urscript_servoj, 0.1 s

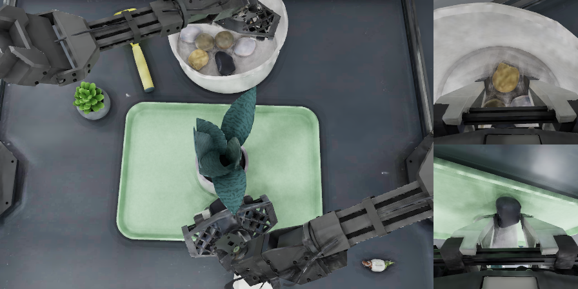R joints 18 30 6 -36 59 -71, -49 -13 25, 47 17 -87, -36 93 -1, 36. L joints 28 52 -39 18 62 -49, 330 -58 18, 34 -13 -93, -35 -93 0, 53. Camera -152 1 791, 28 -1 -96, -1 -100 1
servoj([0.3116, 0.5182, 0.1006, -0.6348, 1.0323, -1.2308]) # right
rq_move(107) # right
servoj([0.4872, 0.9048, -0.6813, 0.3226, 1.0800, -0.8468]) # left
rq_move(39) # left

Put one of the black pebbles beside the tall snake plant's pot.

servoj([0.3130, 0.5161, 0.1045, -0.6349, 1.0316, -1.2284]) # right
rq_move(53) # right
servoj([0.4963, 0.9085, -0.6685, 0.3197, 1.0760, -0.8467]) # left
rq_move(172) # left
